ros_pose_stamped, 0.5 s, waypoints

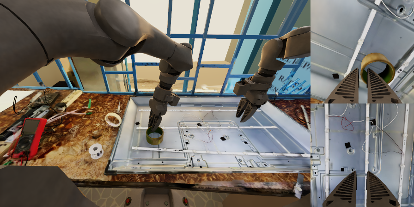R 264 -423 106, 0 0 -100, 100 3 0, 29. L 239 40 53, -11 25 -96, -91 -42 0, 23. Base. Camera -219 26 545, 81 -1 -59, 0 -100 1
right_pose: {position: {x: 0.2638, y: -0.4234, z: 0.1059}, orientation: {x: -0.698, y: -0.716, z: 0.000, w: 0.001}}
right_gripper: {position: 0.0292}
left_pose: {position: {x: 0.2391, y: 0.0401, z: 0.0527}, orientation: {x: -0.834, y: 0.533, z: 0.117, w: 0.077}}
left_gripper: {position: 0.0231}
base: {forward: 0.0000, left: 0.0000, turn_left: 0.000}

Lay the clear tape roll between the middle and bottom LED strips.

right_pose: {position: {x: 0.2639, y: -0.4232, z: 0.1061}, orientation: {x: -0.698, y: -0.716, z: 0.000, w: 0.001}}
right_gripper: {position: 0.0297}
left_pose: {position: {x: 0.2361, y: 0.0416, z: 0.0957}, orientation: {x: -0.834, y: 0.534, z: 0.119, w: 0.074}}
left_gripper: {position: 0.0244}
base: {forward: -0.0001, left: 0.0003, turn_left: 0.000}
